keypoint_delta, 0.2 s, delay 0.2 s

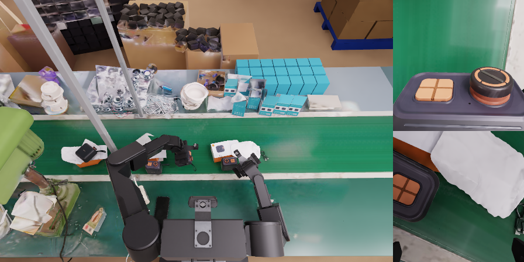R 238 1229 567, 2 83 56, 81 -34 48, 99. L -94 1229 614, 27 96 2, 8 0 -100, 89. Camera 1330, -2 84 54, 100 3 0

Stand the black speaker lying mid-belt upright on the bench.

R498502499 L502497451559469540572470458
